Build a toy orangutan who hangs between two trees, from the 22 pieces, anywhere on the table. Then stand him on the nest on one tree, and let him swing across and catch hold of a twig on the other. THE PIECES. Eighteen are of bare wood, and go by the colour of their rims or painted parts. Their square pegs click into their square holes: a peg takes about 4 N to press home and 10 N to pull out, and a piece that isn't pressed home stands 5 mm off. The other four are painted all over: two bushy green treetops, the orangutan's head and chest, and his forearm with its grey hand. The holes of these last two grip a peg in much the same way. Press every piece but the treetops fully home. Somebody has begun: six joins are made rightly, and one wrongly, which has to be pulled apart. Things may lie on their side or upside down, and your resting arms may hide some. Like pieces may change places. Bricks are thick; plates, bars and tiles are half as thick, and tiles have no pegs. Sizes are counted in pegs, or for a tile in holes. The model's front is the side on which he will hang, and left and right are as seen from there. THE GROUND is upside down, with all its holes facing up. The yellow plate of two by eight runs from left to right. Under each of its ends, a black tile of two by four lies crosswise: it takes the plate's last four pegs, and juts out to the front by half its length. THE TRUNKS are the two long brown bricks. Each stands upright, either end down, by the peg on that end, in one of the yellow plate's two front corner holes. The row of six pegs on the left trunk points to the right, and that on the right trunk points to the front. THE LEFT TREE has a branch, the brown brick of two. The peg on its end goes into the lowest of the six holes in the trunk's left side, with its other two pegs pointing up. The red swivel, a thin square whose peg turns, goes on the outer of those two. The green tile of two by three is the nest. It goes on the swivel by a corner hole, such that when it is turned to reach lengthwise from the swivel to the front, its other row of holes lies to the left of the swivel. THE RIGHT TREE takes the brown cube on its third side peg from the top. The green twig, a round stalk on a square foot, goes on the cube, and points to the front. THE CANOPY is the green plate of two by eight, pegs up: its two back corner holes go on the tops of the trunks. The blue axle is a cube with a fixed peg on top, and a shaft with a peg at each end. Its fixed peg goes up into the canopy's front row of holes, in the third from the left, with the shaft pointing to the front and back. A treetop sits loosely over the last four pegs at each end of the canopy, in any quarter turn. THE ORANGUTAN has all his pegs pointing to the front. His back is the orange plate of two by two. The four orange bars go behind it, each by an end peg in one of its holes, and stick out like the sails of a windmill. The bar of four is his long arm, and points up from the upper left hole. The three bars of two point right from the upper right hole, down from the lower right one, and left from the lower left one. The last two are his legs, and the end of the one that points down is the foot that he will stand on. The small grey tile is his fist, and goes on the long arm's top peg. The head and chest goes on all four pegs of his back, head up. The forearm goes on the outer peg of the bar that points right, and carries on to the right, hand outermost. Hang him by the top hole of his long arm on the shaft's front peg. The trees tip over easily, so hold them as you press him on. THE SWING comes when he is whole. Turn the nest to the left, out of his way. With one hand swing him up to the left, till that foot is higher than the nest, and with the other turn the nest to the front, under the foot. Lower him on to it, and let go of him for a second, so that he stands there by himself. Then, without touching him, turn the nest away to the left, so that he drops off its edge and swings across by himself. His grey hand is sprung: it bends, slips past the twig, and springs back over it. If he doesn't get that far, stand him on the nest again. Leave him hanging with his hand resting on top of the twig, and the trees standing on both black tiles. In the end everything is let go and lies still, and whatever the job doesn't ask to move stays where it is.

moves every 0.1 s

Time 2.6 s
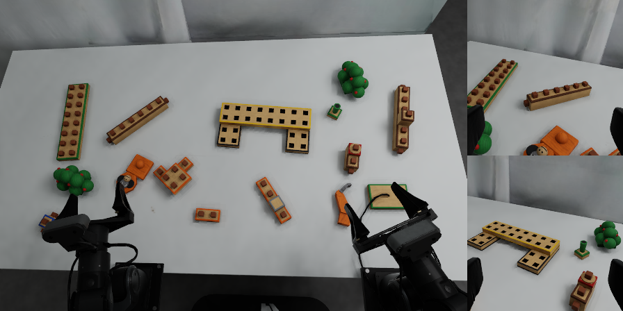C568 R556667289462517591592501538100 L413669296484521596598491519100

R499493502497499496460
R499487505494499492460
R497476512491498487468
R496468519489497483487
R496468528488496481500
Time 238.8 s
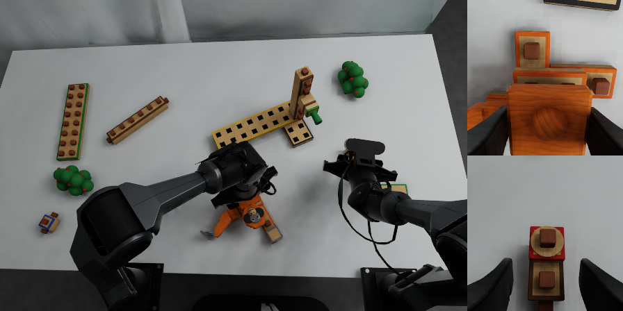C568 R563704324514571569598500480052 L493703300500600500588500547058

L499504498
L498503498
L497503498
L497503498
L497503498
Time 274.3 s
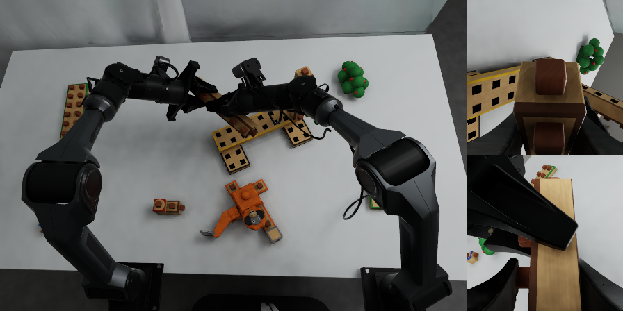C568 R474675351410540519542565563043 L474675357576560524550422538041

L500500500500500500518
L499501499
L498502499
L498502499
L499502499
L499502499
L499502499
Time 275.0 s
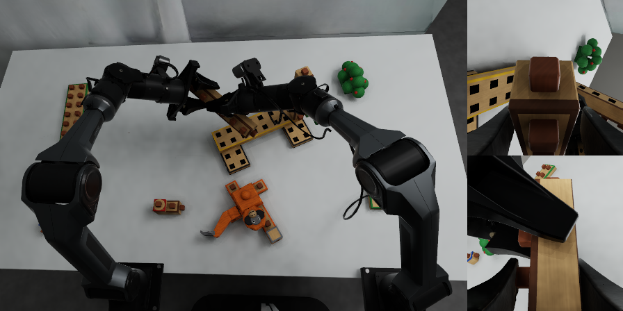C568 R474675351410540518542566563043 L474675357576560524550422538051

hold
hold
hold
R504505498504497498490 L489493496
R507511496506494495490 L478485492
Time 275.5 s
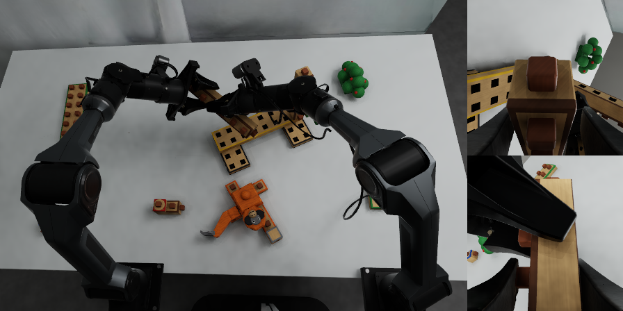C568 R474676350410540518541563565043 L473673356576560524550422537051

R506512491509492493490 L467482487502498505500
R503512489510490491490 L461485483504496510500
R502511489510491491490 L465489484505495511500
R501508488512490490490 L466494484507494514500
R499506485514488489490 L464500483509493517500
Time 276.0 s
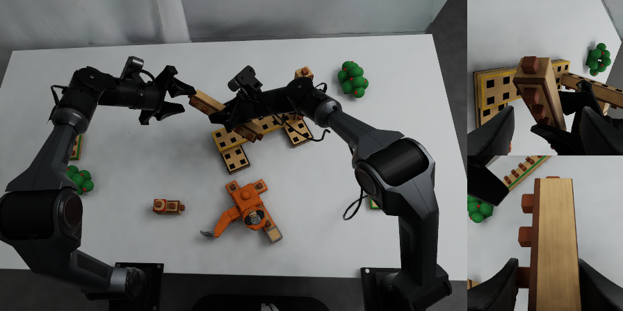C568 R475681346414549511538549579043 L460667349566568531560427532052

R499504485516487489490 L459508488510493520500
R499503486517487489490 L455512493510493522500
R500501490517488489490 L455519502508494522500
R501501493516489490490 L456523508507494521500
R501499497513492492490 L464521510505496517500
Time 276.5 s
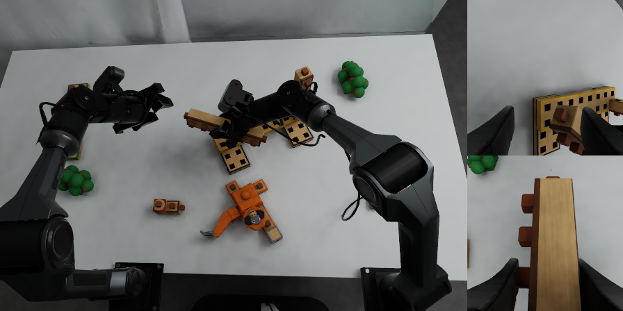C568 R475685338421562504526527593043 L444672347543579544577443529052

R501497499514492493490 L464520511505497517500
R501495500515491493490 L461521513506498518500
R501494501514493494490 L467519511505498515500
R501494501515492494490 L465520512505499517518
R502495501517490493490 L462522513505500520518
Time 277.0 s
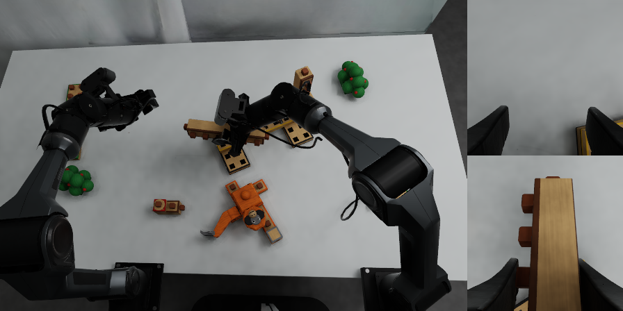C568 R476686335428569502513510599043 L431678351524583551588459525064

R501495502513493495490 L469518510504500516509
R501495503514492494490 L468517511505501516500
R502494504516491493490 L467516512506502518500
R503493504519488491490 L464516514507505521500
R503492504521487491490 L464515515508507522500
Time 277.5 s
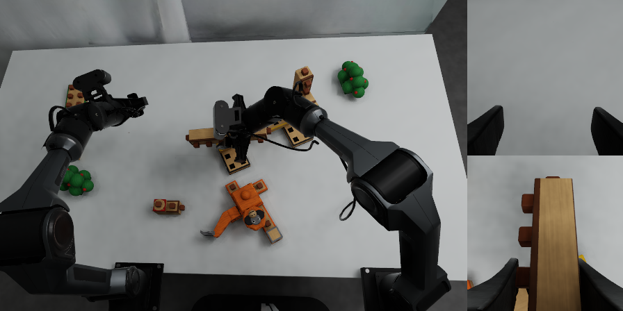C568 R477688333437577503495492600043 L418683355505581558597481518069

R503491505521487491490 L469512515508508522500
R503491506521487491490 L473510515508510521500
R503490508520487492490 L479509515508512520500
R502489509521487492490 L483508515508513519500
R502488510521488492490 L490508515508515518500
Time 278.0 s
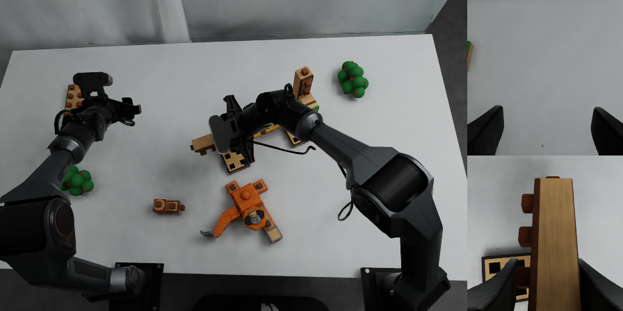C568 R480688332448585509470472591043 L409685360493574567600509501069

R502488510521488492490 L494508514508516517500
R502490511520487491490 L500508513508518516500
R503492511520487491490 L505508511508519514500
R503494511520487491490 L511509509507521512500
R503495511520487491490 L515510507507521510500
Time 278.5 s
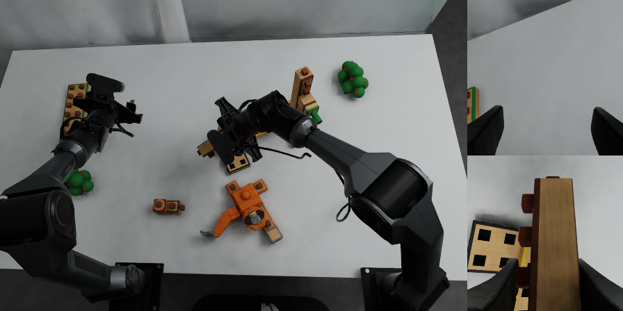C568 R482688334458589519447459574043 L410687365497564577592532477069

R503496511519486490490 L521512504506522508500
R503497510518486489490 L524514502505522507500
R503497509518486490490 L528515498504523505500
R502496510518486490490 L531515495504524504500
R501495510518485490490 L534516490503525503500
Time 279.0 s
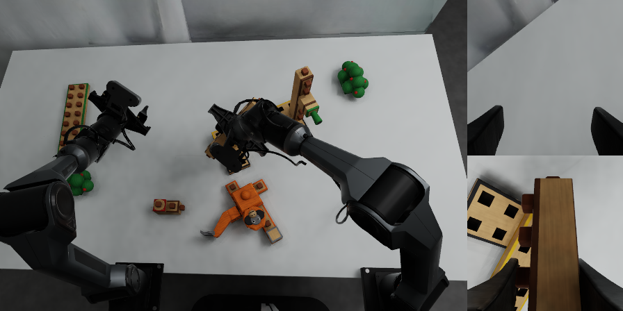C568 R484689335468590530425457551043 L420690364516559579576543452069

R500493510518485491490 L535517487502525501500
R498492509518485491490 L537517482501525500500
R497491508517486492490 L538518478501525498500
R496490508516486493490 L539517474500525496500
R496490508515487493490 L539517471499524495500
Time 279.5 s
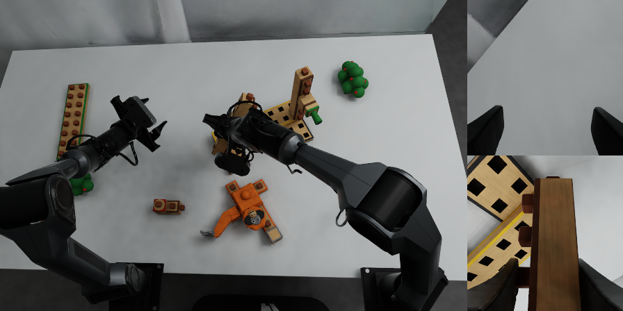C568 R484688337475588541411463525043 L434695357542557571555546430069

R496491507511491496490 L528513478498517496500
R496491506510491496490 L526512476498516495500
R495491505511490496490 L527512472497518494500
R495491505509492497490 L524511475497515494500
R494491505510491497490 L525510470497516494500
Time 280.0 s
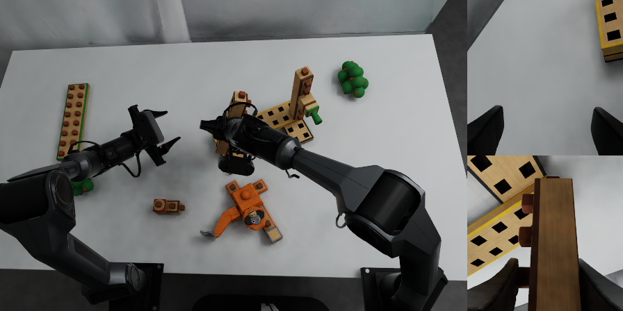C568 R484687339477585547405469509043 L444698348559556558538544419069

R494490505510490497490 L526509466496517493500
R494490504509491497490 L523508470496515493500
R493489504510491497490 L522507467495515492500
R493489504510491497490 L521506467495515492500
R493489504510491497490 L520506467495514492500
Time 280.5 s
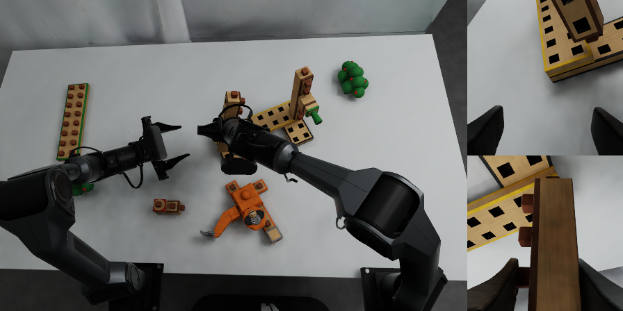C568 R483686339478582553403477495043 L453699336573553542522540411069

R494491503508493499490 L515505476495510493500
R493489503509491497490 L508504485496505495500
R491488503512487495490 L504503492497502496500
R489486503515484492490 L503503494497500497500
R487485502516482491490 L503503495497500497500
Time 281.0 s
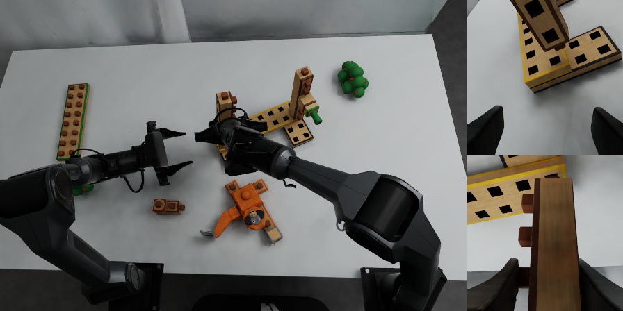C568 R481684340478577559403489478043 L455700332577552537517538409069

R488491502513486494490 L503503495497500497500
R490497501509490497490 L502502496497500497500
R493502501506493499490 L501501497
R493504501504495500490
R493506500503496500490
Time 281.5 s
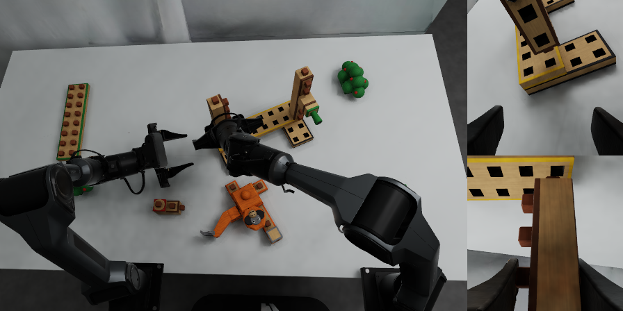C568 R479683341476573564406499465043 L455700331579551535518536408069

R493508500503496500490
R494508500502496500490
R495505500501497501490
R495503500
R495501500
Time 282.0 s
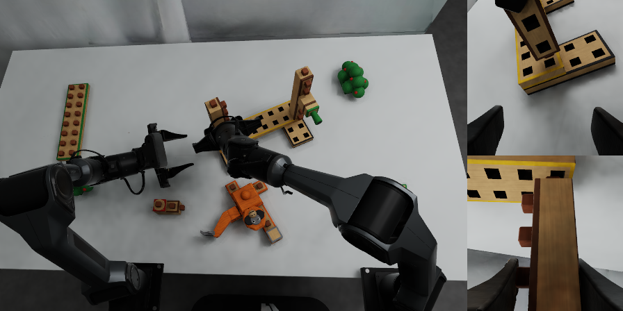C568 R479685340475572565407501463043 L455700331579551535518535408069

R496501500
R496501500
R497501500
hold
hold
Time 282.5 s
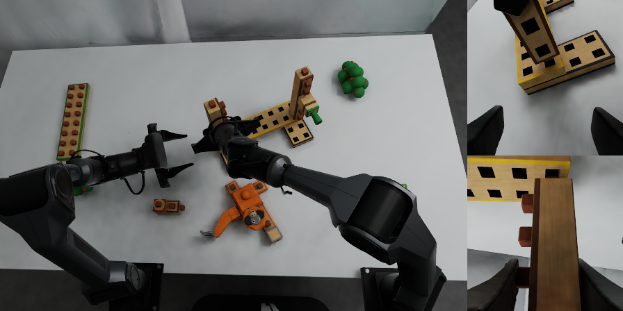C568 R478686340473571565408500461043 L455700331579551535518535408069

hold
hold
R501502500500501500490
R501504500501502500490
R501504500
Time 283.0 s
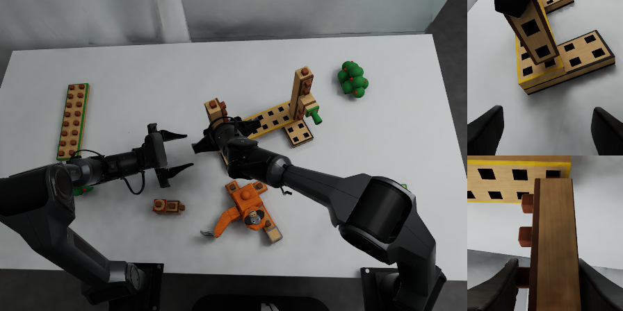C568 R478686341474571565407500463043 L455700331579551535518535408069

R500502499
hold
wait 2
R500501499
R500502499
R500503499
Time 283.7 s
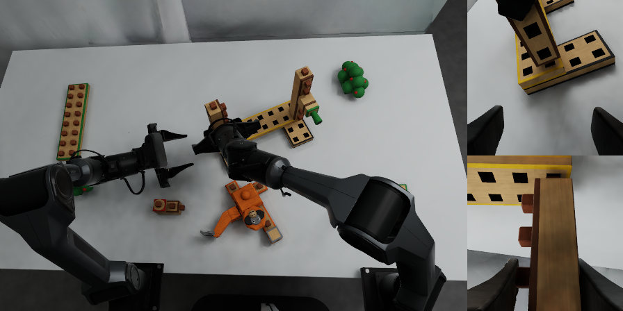C568 R478687340474571566407500463043 L455700331579551535518535408069

R500504499
R499504499
R499504500
R499504500
R499505500
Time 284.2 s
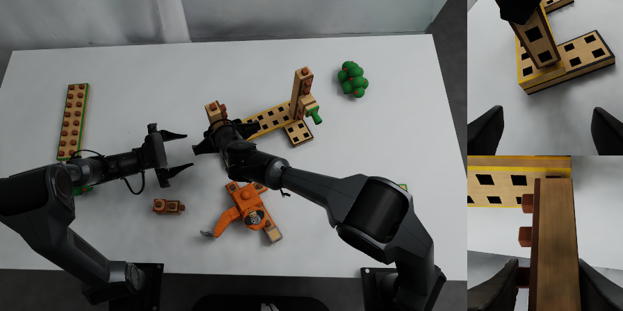C568 R478688340474570566407500463043 L455700331579551535518535408069

R500505500
R500505500
R500503500
R500502500
hold
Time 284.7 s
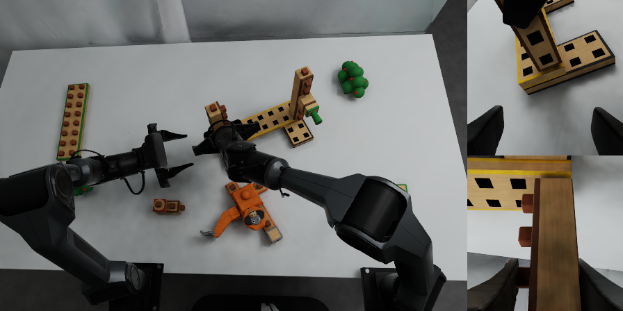C568 R478689340474571566407500463043 L455700331579551535518535408069

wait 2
R500503500
R499506500
R505519497497502498490
R510533494494503495490
R509531494494503495490
R515542491492504493490
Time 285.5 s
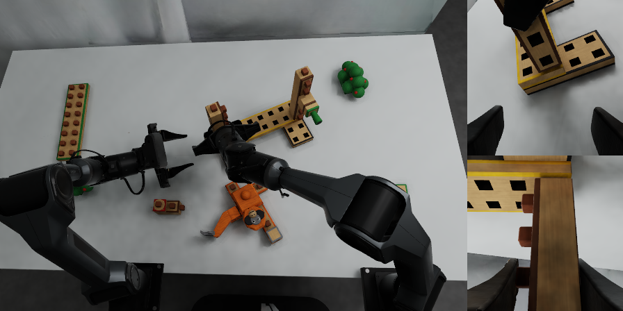C568 R478690341474570566407500464043 L455700331579551535518535408069

R521555487489506490490
R520552487489505490490
R518547488491504491490
R518547488491504491490
R517546488491504491490
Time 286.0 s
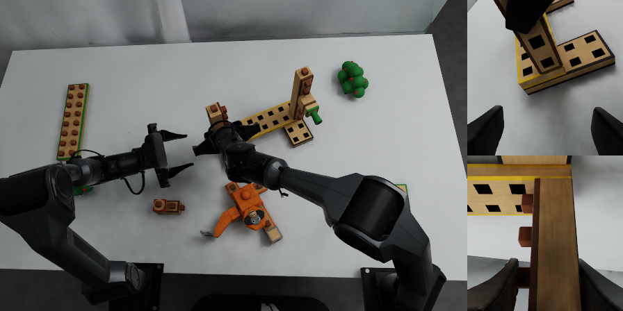C568 R478690341475571566406499465043 L455700331579551535518535408069

R517546488491504491490
R510529493495502494490
R503513497498500497490
R500502498500498499490
R497489500501497500490
R499492500
R499494500
R499494500
R499494501
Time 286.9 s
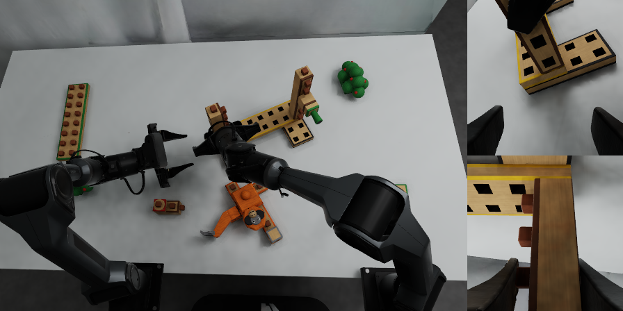C568 R478690340475571565407500464043 L455700331579551535518535408069

R499494501
R499493501
R499494501
R499494501
R499495501
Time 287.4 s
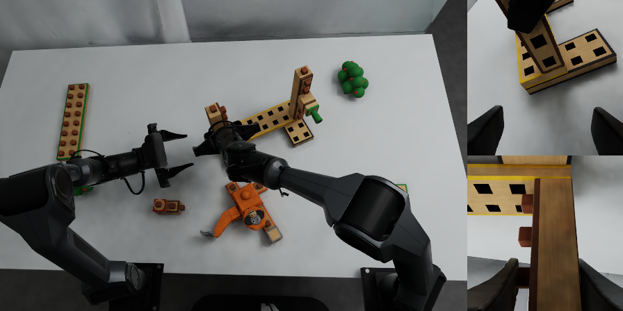C568 R478690340474572565407500463043 L455700331579551535518535408069

R499495501
R500495501
R500496501
R500496501
R500496501
R500497501
R500497501
R499498500
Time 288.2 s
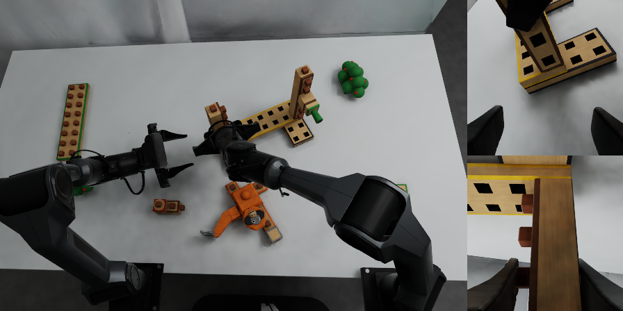C568 R478690340474572565407500463043 L455700331579551535518535408069

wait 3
R500501500500500501490
R501502501500500502490
R506516498497502499490
R510530494494503496490
R514537492492504495490
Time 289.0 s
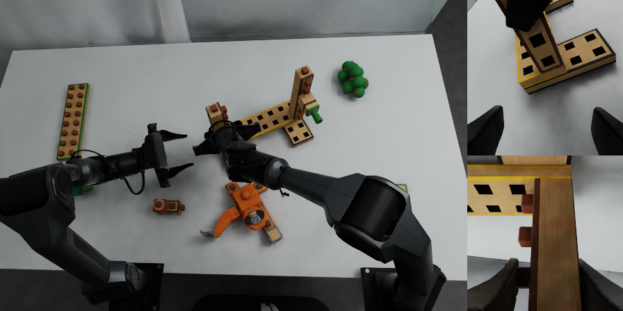C568 R478690340474571565407499464043 L455700331579551535518535408069

R517544490491505493490
R521550488490506492490
R524557486488506491490
R523556486488506491490
R523555487489506491490
R516539491492504494490
R509523495496502497490
R503504499499500499490
R498486502501499502490
R500489502
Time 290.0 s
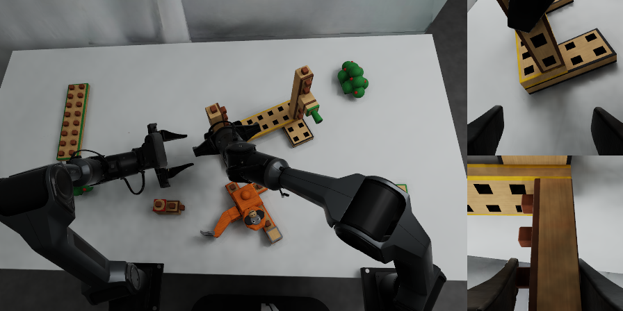C568 R478689340474571565407500464043 L455700331579551535518535408069

R500492501
R500497501
R500499501
R500499501
R500499501
R500499501
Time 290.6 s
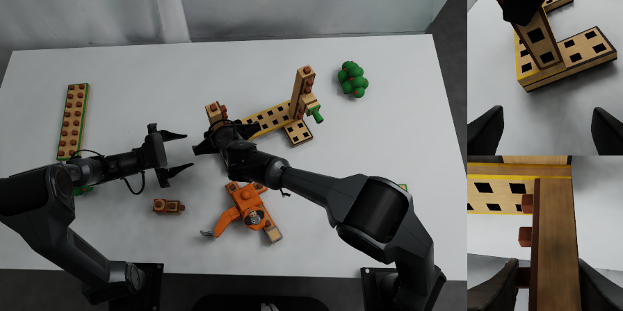C568 R478688340474571565407499464043 L455700331579551535518535408069

R500499501
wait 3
R500501500500499500490
R500503500500498500490
R499505500500497500490
R499507500501496500490
R499507499501496499490
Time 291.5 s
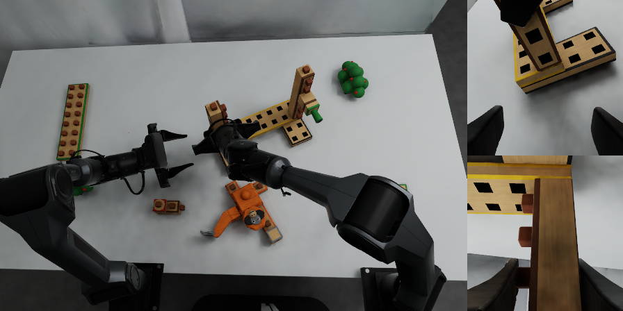C568 R478688340472571565407498463043 L455700331579551535518535408069

R500507498
R500506499
R501506499
R501506499
R501506498
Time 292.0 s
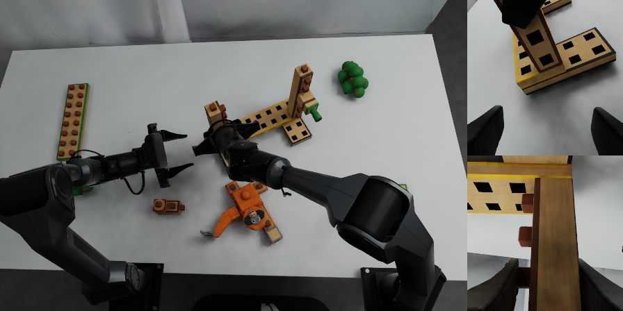C568 R477689340472570565408499461043 L455700331579551535518535408069

R501505499
R501504499
R501503500
R501502500
hold
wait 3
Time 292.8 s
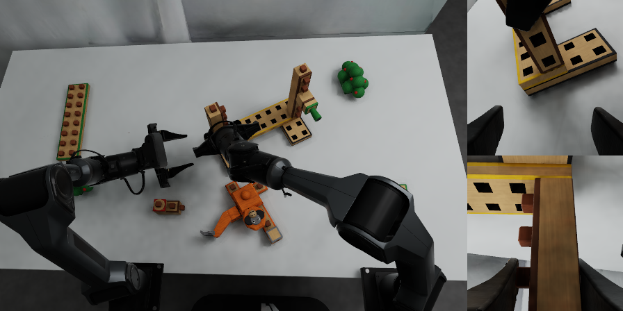C568 R477689340471570565408499460043 L455700331579551535518535408069

R501503500 L496501506499495501485
R501505500 L491503511498491502485
R501507500 L483504518497484504492
R501508500 L478505522496479506500
R500507500 L474503523495477506500
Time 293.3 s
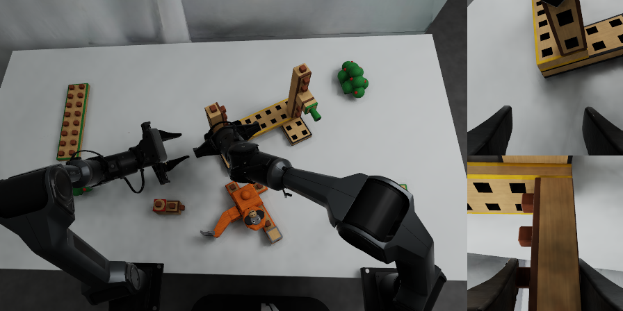C568 R477690340471570565408499460043 L450702336570555545532532411055

R501507500 L472502523495476505500
R501507500 L472501520494476504500
R501507500 L471501517494476504500
R501507499 L471501513494476503500
R501507499 L471501511494476503500
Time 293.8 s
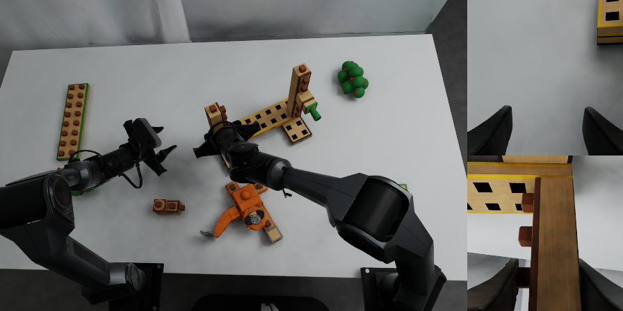C568 R477690340471570565409499460043 L439704343549564559558526423055

R501506500 L471500508494476502500
R501505499 L470500505493476502500
R501504500 L471500502493476501500
R501503500 L471500500493476500500
R501503500 L472500497493476499500
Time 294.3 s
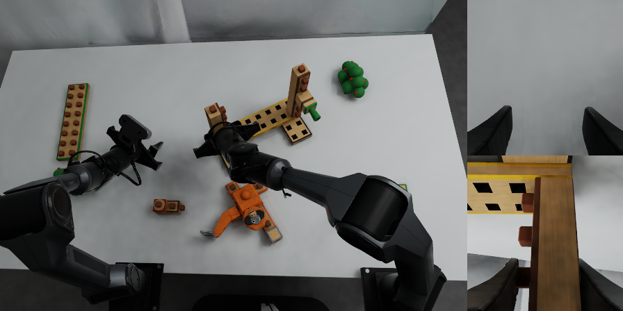C568 R477690340471570565409500459043 L427706344528571565580520444055

R501503500 L473500494493476499500
R501503500 L475501491492477499500
R501503500 L476501489492477498500
R501502500 L478501487492477497500
R501502500 L479501485492477497500
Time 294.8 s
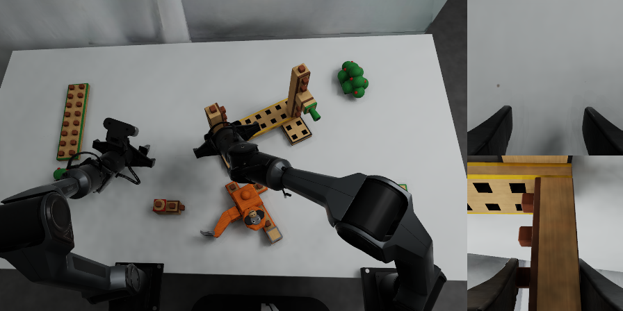C568 R477690340471570565409500459043 L417708339509578562595512470055

R501502500 L481501482492477497500
R500502500 L483501480492477496500
L485502478491478495500
L487502477491478495500
L490502475491478494500
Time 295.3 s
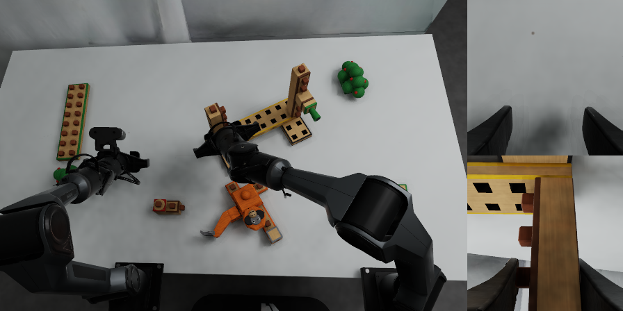C568 R477690340471570565409500459043 L410710331496585552600505500055

L492503473491478494500
L495503472490479494500
L498503471490479493500
L501502470490479493500
L504502470490479492500
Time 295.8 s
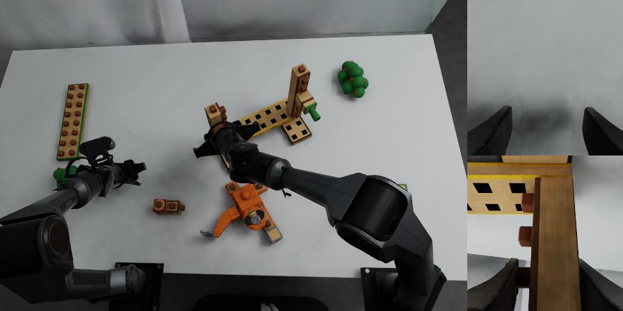C568 R477690340471570565408499460043 L408712320490592537595498530055

L507501474490479491500
L509500478491480490500
L513498484492480488500
L516495492493481487500
L520493497494482486500
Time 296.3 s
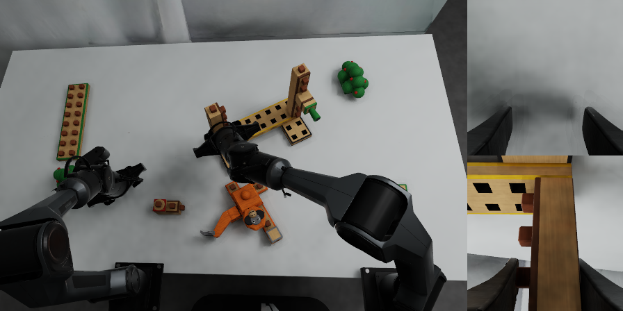C568 R477690340471570565408499460043 L412713311496597523581490557055

L523492498494483486500
L526492498494483485500
L528492497493483484500
L524493493492483484500
L520494490491483485500
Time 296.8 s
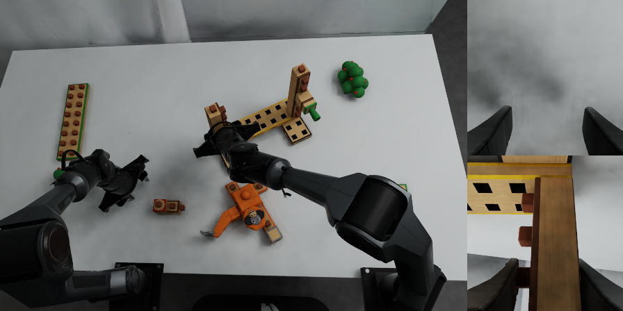C568 R477690340471570565408499460043 L421711309511598515562482577055

L514494485489483486500
L510494483488483487500
L510493481488483487500
L511493482488483486500
L512490484488482486500
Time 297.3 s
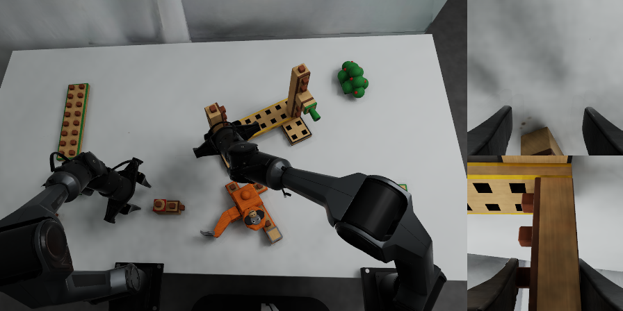C568 R477690340471570565408499460043 L424709302525597504537486592055

L513489485489483485500
L514487488490484485500
L514486490491486486500
L512488493493489489500
L512491496495491491500
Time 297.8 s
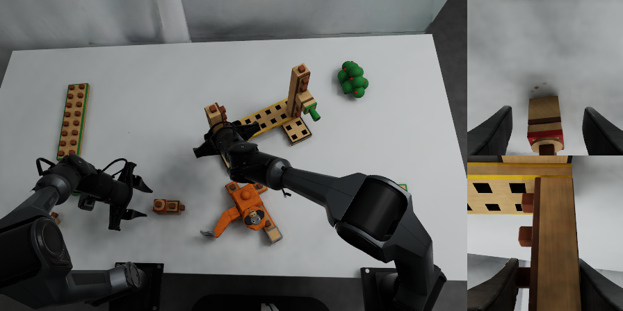C568 R477690340471570565408499460043 L428706298540592499515495599055

L511494498496493492500
L512496498496494492500
L513498496496495492500
L514499494495495492500
L512499494496495493500
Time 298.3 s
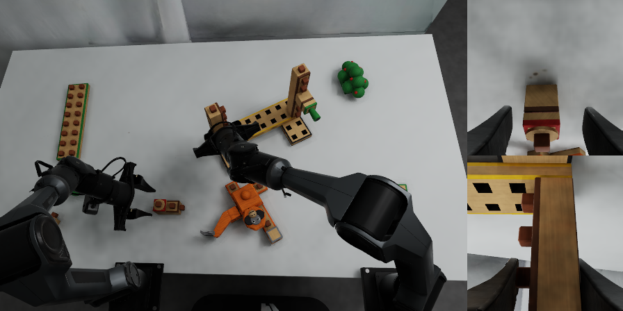C568 R477690340471570565408499460043 L431706297547589500506497600055

L509498495497497495500
L507498496497499496500
L505497497498500497500
L505497497498500497500
L505497497498501497500
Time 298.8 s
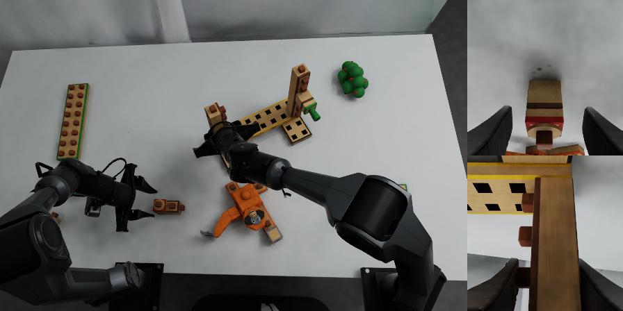C568 R477690340471570565408499460043 L432706297549587499504499600055

L504498498
L502499499
hold
hold
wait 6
L504507500
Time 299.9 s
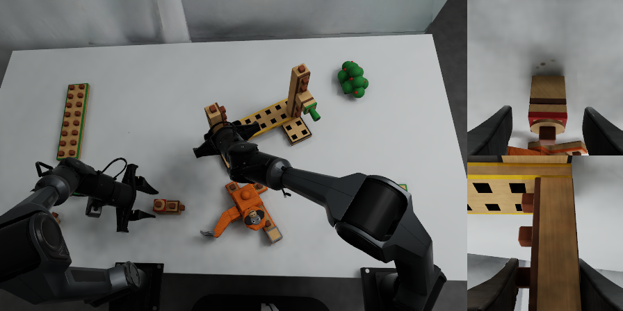C568 R477690340471570565409499460043 L433705296550586498504500600055

L508514500
L509518500
L507514499
L506512498
L505511498
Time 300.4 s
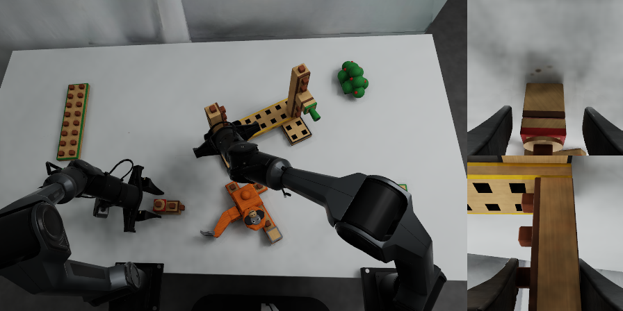C568 R477690340471570565409499460043 L436710297551586498503500600055

L505511498
L505511498
L505511497
L505511497
L505510497
